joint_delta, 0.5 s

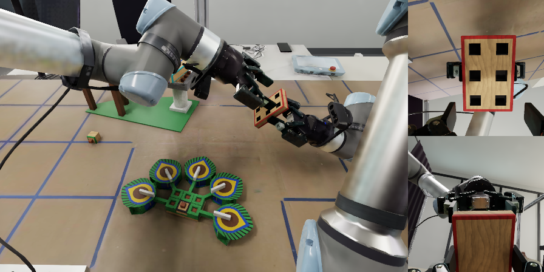R joints 64 -53 110 -8 -38 126, 412 -191 248, 1 89 46, 98 -10 17, 63. L joints -116 -102 -110 -25 43 241, 405 -181 297, 1 -83 -56, 98 -10 17, 77. Camera -67 -31 587, 74 2 -67, 2 -100 -1

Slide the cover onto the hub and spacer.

R500500500500500500460 L506492521473514487500
